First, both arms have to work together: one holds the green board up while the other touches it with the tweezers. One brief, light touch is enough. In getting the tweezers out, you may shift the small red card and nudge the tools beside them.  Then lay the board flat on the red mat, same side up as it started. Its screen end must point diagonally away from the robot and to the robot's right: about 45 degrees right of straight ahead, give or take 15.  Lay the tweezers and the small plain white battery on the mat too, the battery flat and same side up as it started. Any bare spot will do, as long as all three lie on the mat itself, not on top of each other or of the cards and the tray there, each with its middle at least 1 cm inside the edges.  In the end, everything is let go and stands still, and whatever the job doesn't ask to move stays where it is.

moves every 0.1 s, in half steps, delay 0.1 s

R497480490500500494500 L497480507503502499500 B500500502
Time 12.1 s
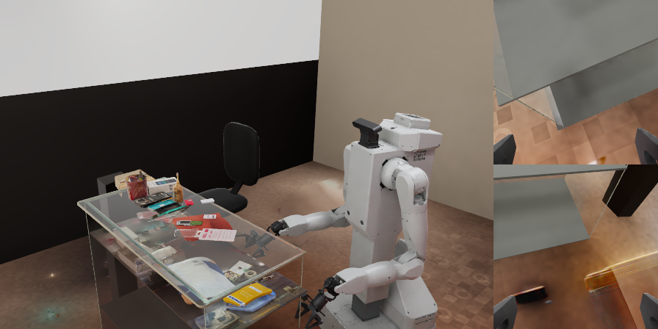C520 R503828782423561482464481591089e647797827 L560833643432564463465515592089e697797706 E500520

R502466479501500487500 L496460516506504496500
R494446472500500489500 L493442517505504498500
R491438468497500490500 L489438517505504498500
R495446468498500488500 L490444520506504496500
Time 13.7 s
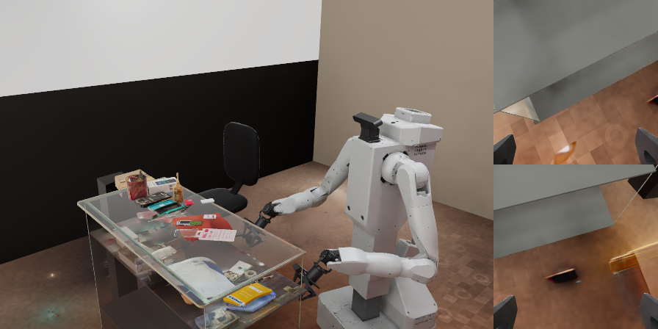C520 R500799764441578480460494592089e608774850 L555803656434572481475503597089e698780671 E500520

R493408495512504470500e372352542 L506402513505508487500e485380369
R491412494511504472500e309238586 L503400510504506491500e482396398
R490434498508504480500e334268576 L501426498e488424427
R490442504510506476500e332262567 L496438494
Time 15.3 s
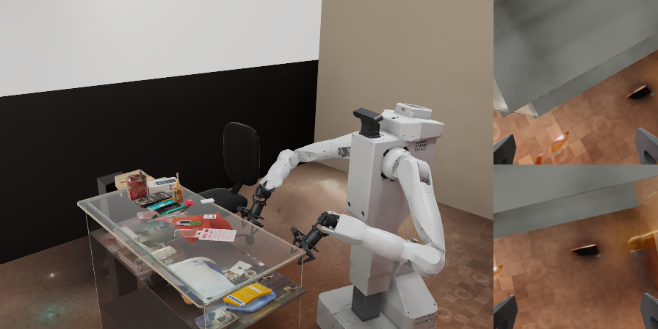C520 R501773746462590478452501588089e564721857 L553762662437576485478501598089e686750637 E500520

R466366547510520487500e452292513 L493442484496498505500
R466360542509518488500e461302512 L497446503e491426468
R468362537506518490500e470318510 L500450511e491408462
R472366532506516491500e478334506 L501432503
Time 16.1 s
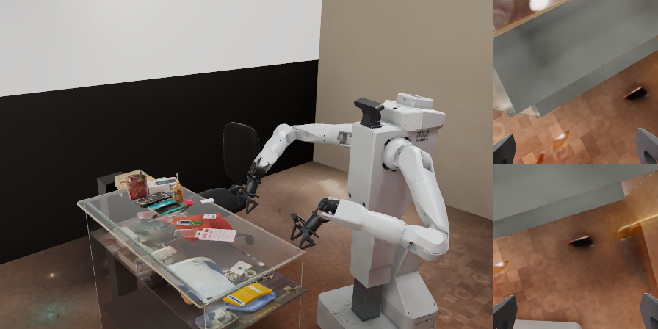C520 R496741749465592484459501591089e556681857 L553745665438577487480500598089e684724627 E500520

R506466500504502495500 L494432489
R506472500505504493500e497446490 L493436495
R507460498505502493500e496436488 L500444506e497410490
R504444495504502495500e496428490 L502442516e493396486
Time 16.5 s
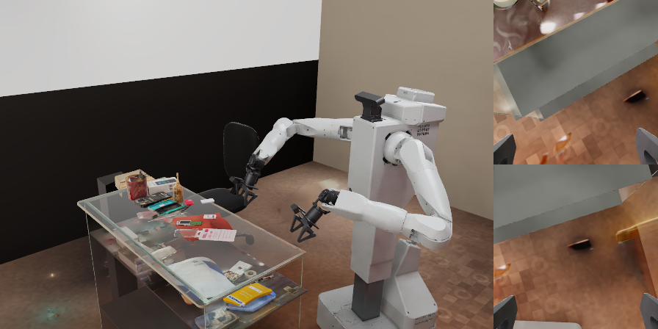C520 R494732749465592484460501591089e555671857 L553735664436576485479502598089e682709623 E500520

R505438493504502495500e496426490 L496422505e491394486
R503436493504504495500e496426490 L489404489
R503436493504504495500e496426490 L494416500
R502436494501500498500e496426490 L501432509e493410495
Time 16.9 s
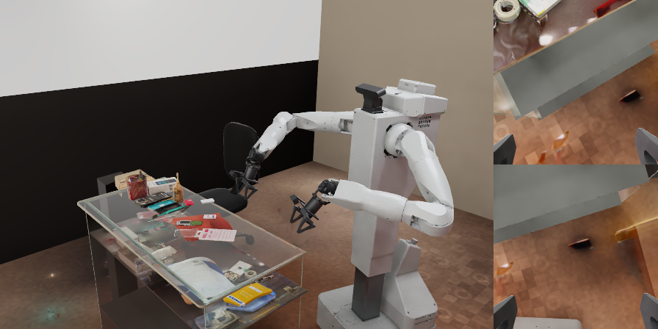C520 R494723748465592484459501591089e555662856 L552723665436576485479501598089e680694620 E500520

R504458495505504493500e497434486 L502460512e498412495
R503456497504504495500e495432485 L498444506
R504448495504502495500e496430488 L493426497
R505440493504502495500e496428488 L495426502
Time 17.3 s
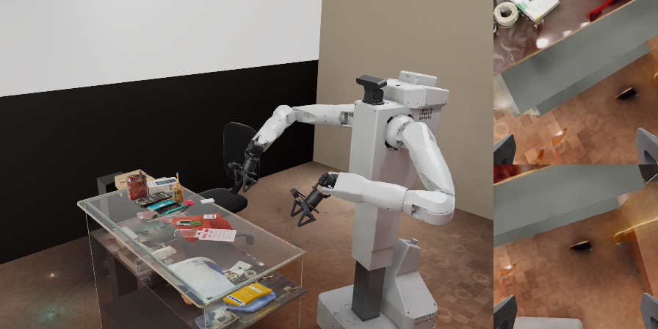C520 R493712747465592484460501592089e554652854 L552716667437577487480501598089e679682619 E500520

R506440491504502495500e496428488 L491430505e488412497
R505440493504502495500 L488430504e484408496
R504440495504504495500 L480424501
R504440495504504495500 L474418494
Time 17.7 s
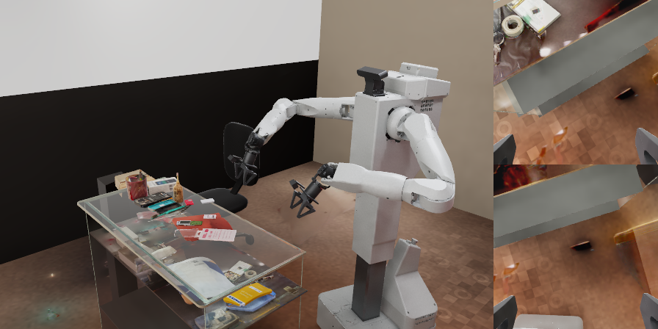C520 R493702745465592484459501591089e554642853 L551706667438577486480501598089e677669618 E500520

R502440494501500496500 L473432498
R504458495505502493500 L483458506e485426505
R506460496505504493500e497434486 L483458506e483422504
R505450493504504495500e496430488 L475444499
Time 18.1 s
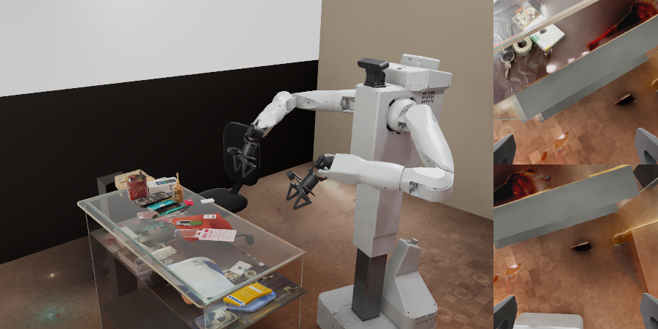C520 R492692744465592484460501591089e553632852 L547698666437577486480501598089e674658618 E500520

R507442494504502495500e498428488 L461426491
R505440493504502495500 L458434496
R504440495504504495500 L462444502
R504440495504504495500 L463448500e468426509
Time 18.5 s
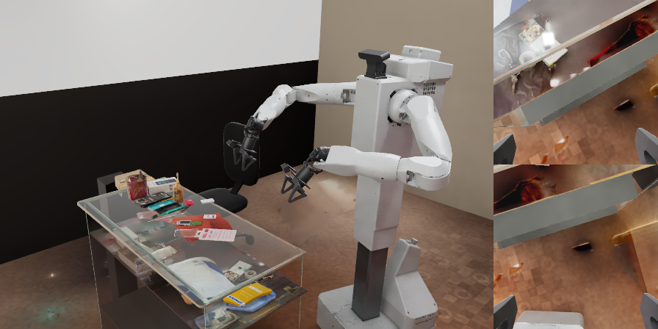C520 R492682743465592484459501591089e553622851 L540688663436576485478501598089e670648619 E500520

R505438493505502493500 L464450499e468424509
R503440493501500496500 L457436494
R505462498505504493500e497436486 L471448497
R506460496504504495500e497434486 L475458503
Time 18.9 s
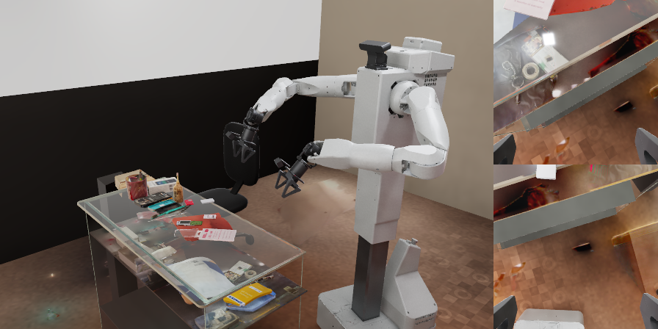C520 R491672741465592483459501591089e553612849 L533681661437576485479501598089e665637620 E500520

R507472498504504495500e498452488 L487476506
R509488499504502495500 L494488509
R508500501504500495500 L503492510
R509510504 L503498510
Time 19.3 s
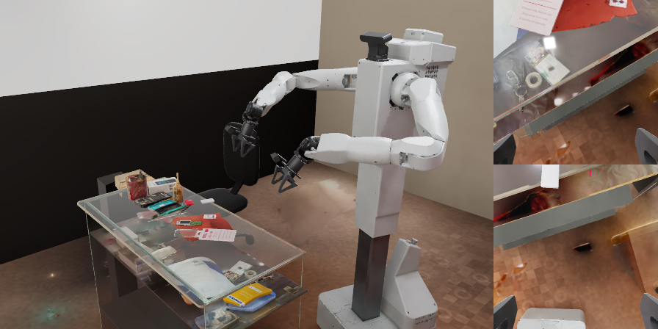C520 R490666740465592484460501592089e552605848 L530676661436576485479501598089e663630621 E500520

R509514506 L503502510
R509512504 L502500507
R506508502 L500498504
L499496502
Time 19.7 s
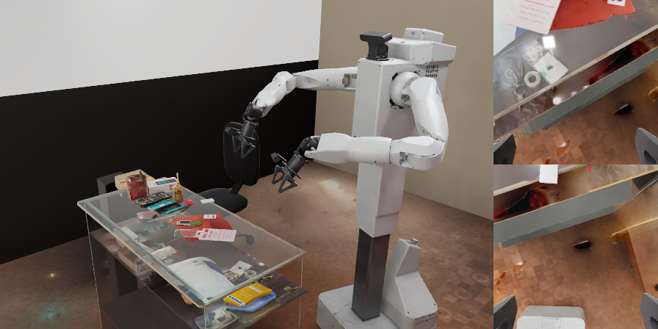C520 R491667741466593485460500592089e552605848 L531677662437576486479501598089e662630622 E500520

R500496500
R502494501
R500494500
R500496500
R500496500
R500496500
R500494500
R500494500
R500496500 L500496500
R500494500 L501496498 B505500500
R500494500 L500496500 B510500500
R500496500 B515500500
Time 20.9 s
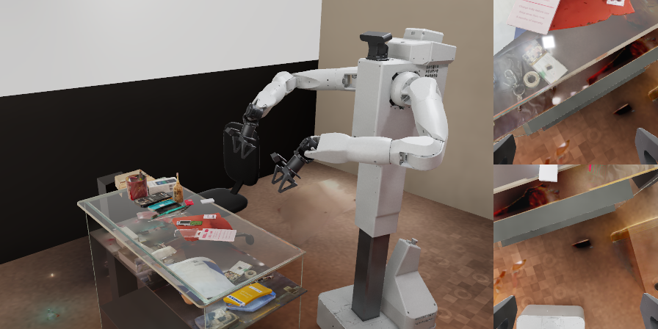C520 R491668741466593485460500592089e552605847 L530677662437576486479501598089e662630621 E500520

R500496500 L500496500 B518500500
R500494500 L500494500 B519500500
R500494500 L500496500 B520500500
R500496500 L500496500 B520500500
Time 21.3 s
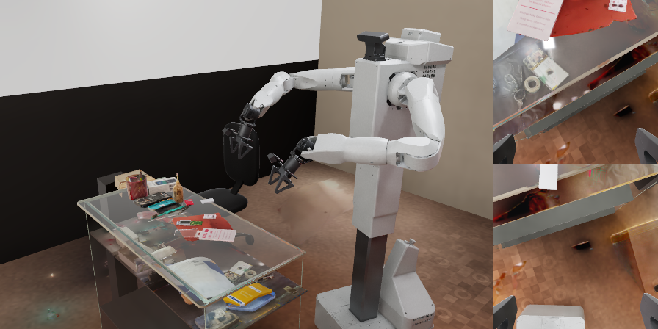C520 R487668739466593485460500592089e548605846 L526677660437576486479501598089e658630620 E500520

L501494498 B520500500
R500496500 L500496500 B520500500
R500496500 L500496500 B519500500
R500496500 L500496500 B519500500
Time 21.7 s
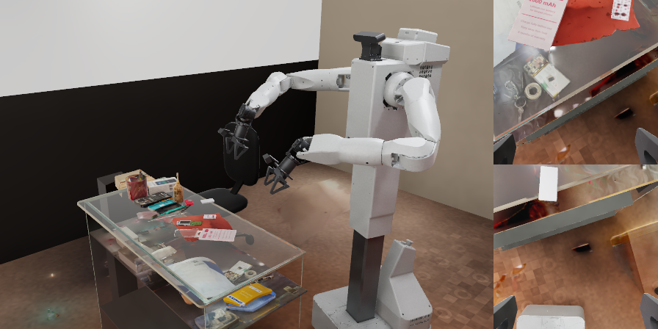C520 R483668737466593485460500592089e543605844 L522677658437576486479501598089e653630618 E500520

R500496500 L500496500 B519500500
R500496500 L501496498 B520500500
R500496500 L500496500 B520500500
R500496500 L500496500 B520500500
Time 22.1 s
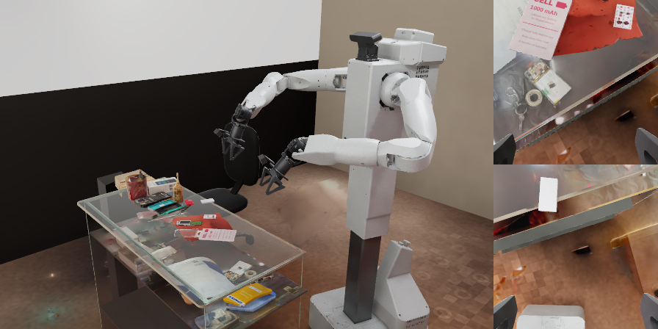C520 R478668735466593485460500592089e539605842 L517677656437576486479501598089e649630616 E500520

R500496500 L500496500 B520500500
R500494500 L500496500 B519500500
R500496500 L500496500 B519500500
R500496500 L500496500 B519500500
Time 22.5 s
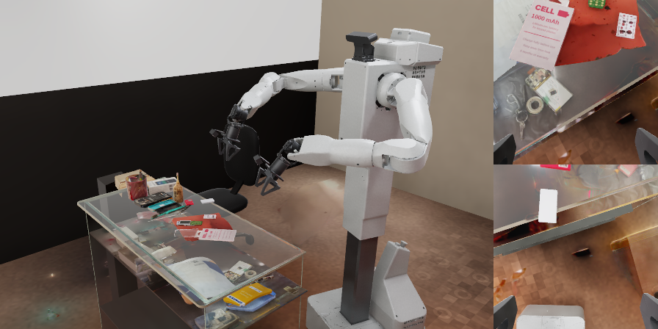C520 R474668734466593485460500592089e534605840 L513677655437576486479501598089e645630615 E500520

R500496500 L500496500 B520500500
R500496500 L500496500 B520500500
R500494500 L500494500 B520500500
R500494500 L500494500 B520500500
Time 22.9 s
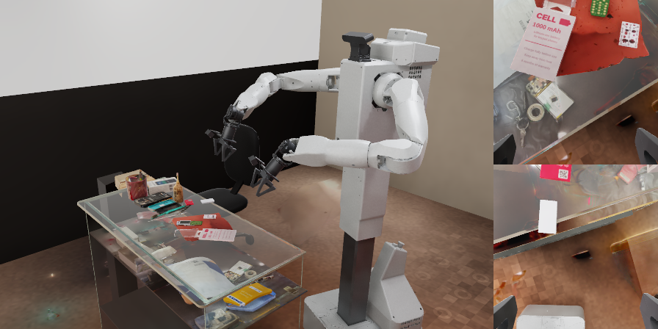C520 R468668732466593485460500592089e529605838 L508677653437576486479501598089e639630613 E500520

R500496500 L500496500 B519500500
L500496500 B519500500
R500496500 L500496500 B519500500
R500496500 L500496500 B519500500
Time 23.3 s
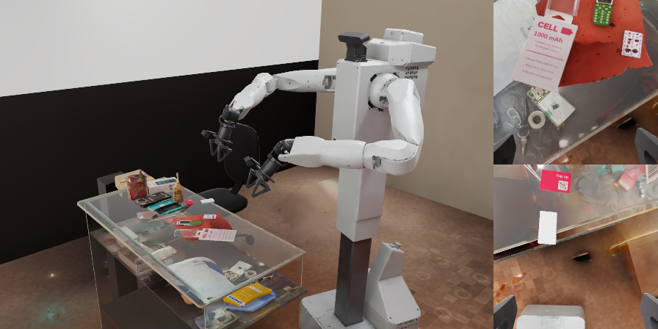C520 R464668730466593485460500592089e524605836 L503677651437576486479501598089e635630611 E500520

R500496500 L500496500 B520500500
R500496500 L500496500 B520500500
R500496500 L500496500 B520500500
R500496500 L500496500 B520500500
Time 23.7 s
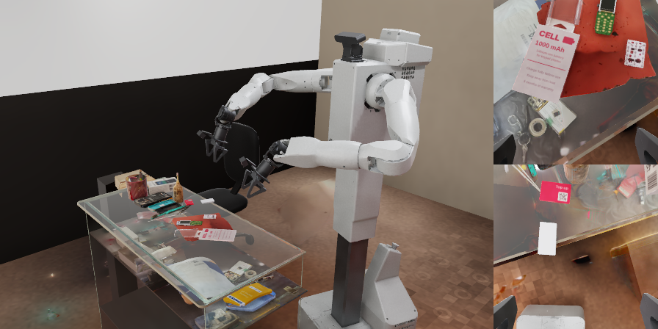C520 R459668728466593485460500592089e520605835 L498677649437576486479501598089e630630609 E500520

R500496500 L500496500 B520500500
R500496500 L500496500 B519500500
R500496500 L500494500 B519500500
R500494500 L500494500 B519500500
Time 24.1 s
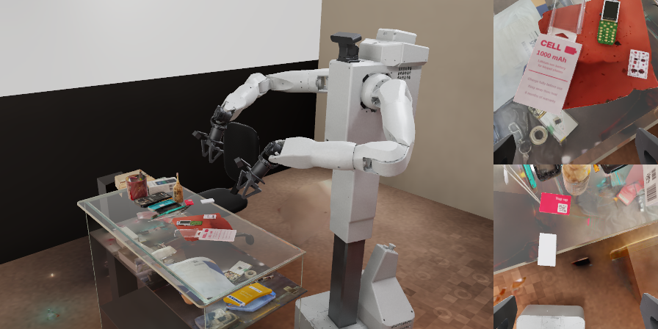C520 R454668726466593485460500592089e515605833 L493677647437576486479501598089e625630607 E500520

R500494500 L500496500 B519500500
R500496500 L500496500 B520500500
R500496500 L500496500 B520500500
R500496500 L500496500 B520500500
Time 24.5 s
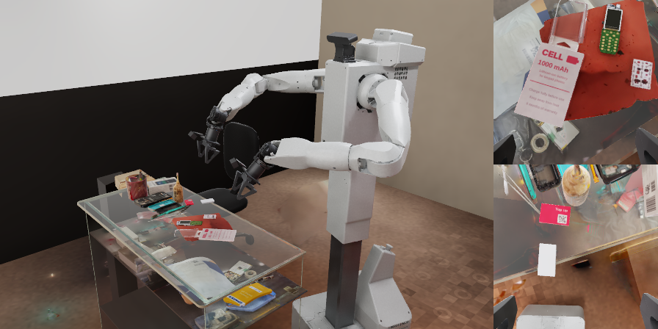C520 R450668724466593485460500592089e510605831 L489677645437576486479501598089e621630605 E500520

R500496500 L500496500 B520500500
R500494500 L500496500 B520500500
R500496500 L500496500 B519500500
R500496500 L500496500 B519500500
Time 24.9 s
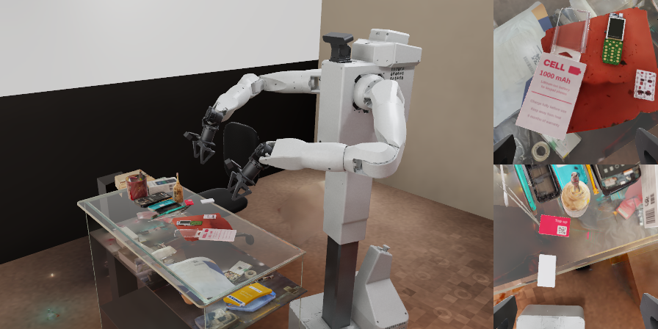C520 R445668722466593485460500592089e506605829 L484677643437576486479501598089e616630603 E500520

R500496500 L500494500 B519500500
R500496500 L500496500 B514500500
R500496500 L500496500 B510500500
R500496500 L500496500 B505500500
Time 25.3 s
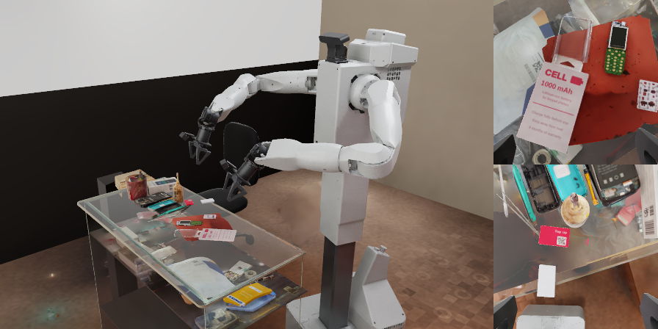C520 R441668721466593485460500592089e502605827 L480677642437576486479501598089e612630602 E500520

R500496500 L500496500
R500494500 L500496500
R500496500 L500496500
R494514476498490499460 L479508509501504498469
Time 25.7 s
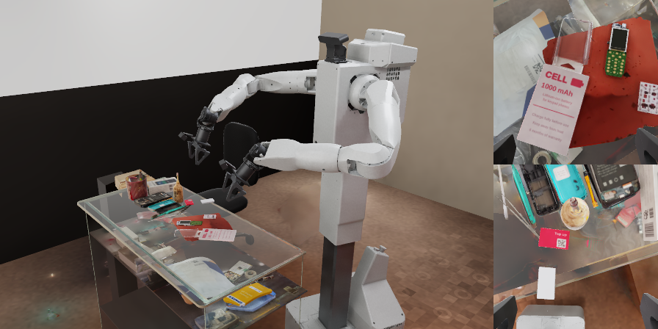C520 R440668721466593485460500592089e501605826 L479677642437576486479501598089e610630602 E500520

R489530453497480497460 L457520515500510496469
R493528458499486497460 L461518517499510497482
R496532455499486497466 L457512522499510497500
R492536445497478497482 L450514523497512497500
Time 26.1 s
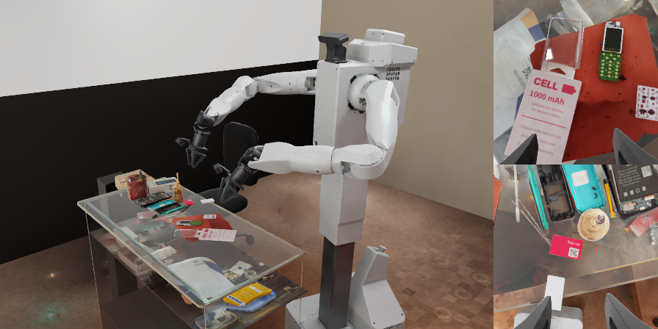C520 R438672713469593480451502587032e499607821 L473682644438578489485501599056e605632604 E500520

R483544446499478497495 L442520516495512496500
R489546442500480496500 L441522528499514497500e441486524
R492544439498478495500 L442522527499514497500e438482525
R492542439497478497500e499524437 L438512521496512499500
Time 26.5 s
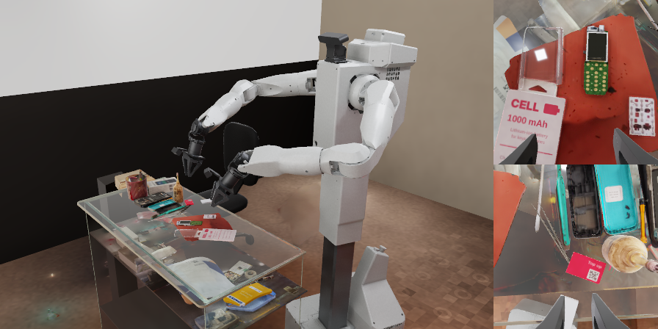C520 R434680704474593475440504580019e498611812 L465688648440579493493503600056e597632608 E500520

R488542444499478497500e501520434 L435508517496512499500
R491546442498478495500 L439516523497514497500
R489538440497480497500 L445522524497512497500
R494520461500488500500 L466510516497506497500e460476519
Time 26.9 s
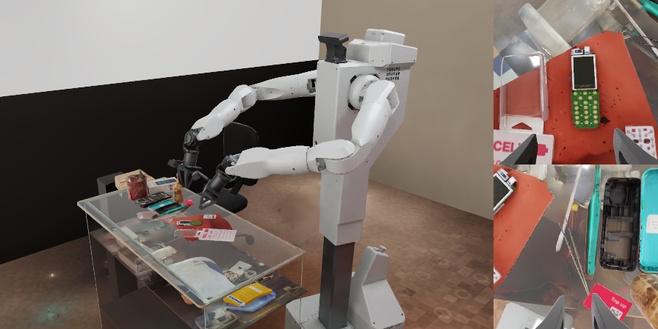C520 R432690692482593469427508567019e498615798 L452693652441580498503505600056e585631614 E500520

R496520473500492500500 L480514513499504497500e470478512
R496526477499492497500 L478510506
R486532486500494500500 L474508496499502504500
R492522482500494500500e509520471 L482512502
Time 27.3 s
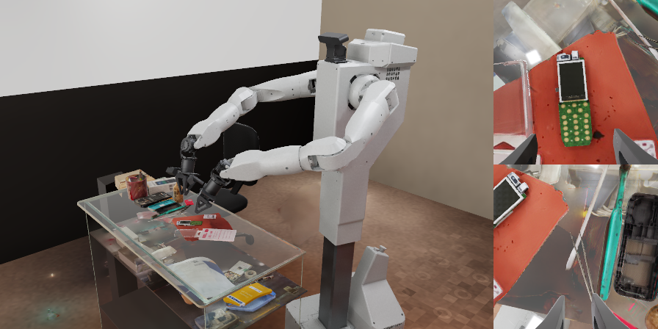C520 R431695686485593468422509562019e498616790 L449698654443582500507505600056e580629618 E500520

R501518487e509524482 L493516506
R507522492 L496510505
R505520498 L497510503e492492503
R502516501 L500514500e494492504
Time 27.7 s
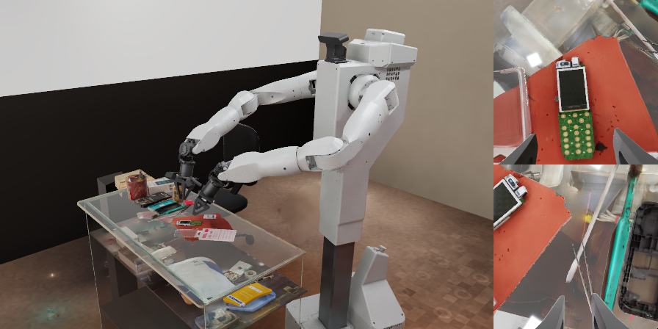C520 R430700684486593467421509560019e500620786 L447701654442581499507506600056e578630619 E500520

R500512500 L497508501
R500512500 L495502502
R501512498 L495502502
R503508499e504510500 L497500503
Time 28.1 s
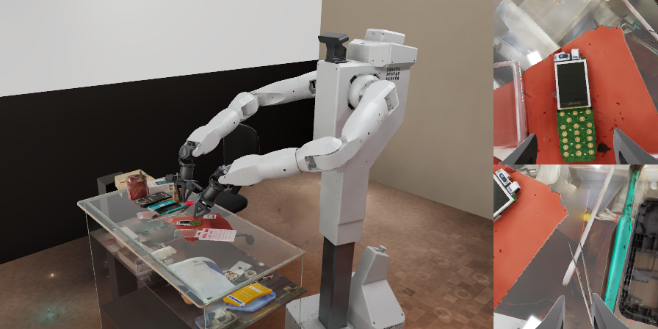C520 R430703684486593467421509560019e500622785 L447704654442582499507506600056e577630620 E500520

Re503508503 L497494501
L497494501
L497494501
R499496502 L497494501
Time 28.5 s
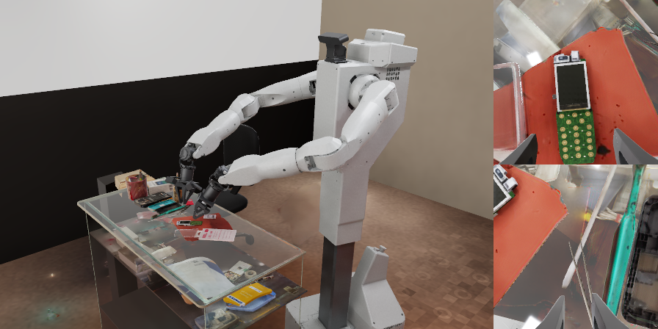C520 R430704684486593467421509560019e501623784 L447704654442582499507506600056e577630620 E500520

R500494500 L499496502
R500494500 L499496502
R500496500 L500496500
R500496500 L500494500
R500494500 L500496500
R500496500
hold
R500496500 L500496500
R500512504500496500500 L503510499498502499500
R499526508497494501500 L505522498
R495530513 L508526497
R501522509 L507518498
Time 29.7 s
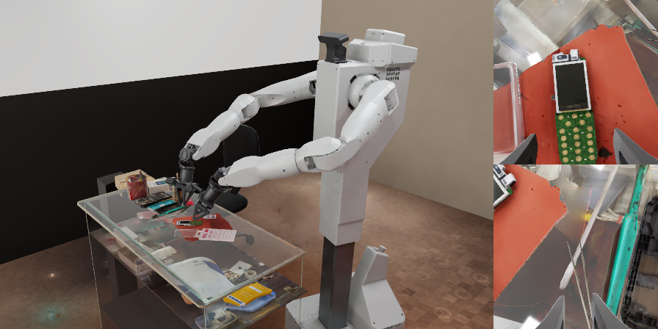C520 R430707685486593466419510558019e501624784 L447707654442581499508507599056e577631621 E500520

R503518503 L504514500
R500514500500498500500 L503512499
R500514500e510518491 L502514501
R501510498e510518496 L504510501e503512508
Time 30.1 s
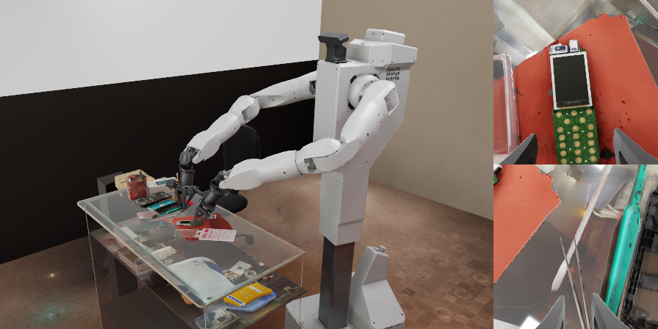C520 R429710686486593466419509558019e502626784 L447710654442581499508507599056e577632621 E500520

R507516498 L504510500e503514508
R506518502 L504512501
R504514500 L504514500
R502512501 L502508501
